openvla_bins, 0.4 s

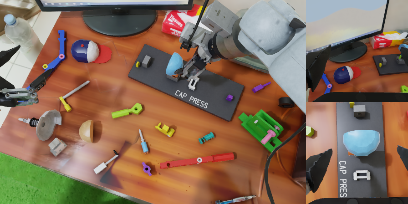R 79 -115 778, -43 6 90, 43 -86 26, 84. L -252 -95 617, 54 -69 49, 83 52 -19, 92. Camera 842, 0 -31 -95

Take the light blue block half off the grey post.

118 131 149 128 128 128 231 128 128 128 128 128 128 255
